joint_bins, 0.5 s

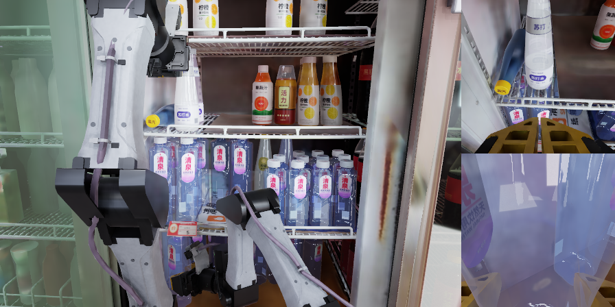R joints 32 147 55 79 -28 -5, 390 191 97, 48 86 -19, 87 -49 -3, 54. L joints 3 72 139 -87 1 0, 206 151 668, 94 4 -34, 4 -100 0, 0. Camera -432 -16 651, 97 7 -22, 8 -100 0

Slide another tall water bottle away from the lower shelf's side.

119 138 130 125 109 125 80 128 128 128 128 128 128 0
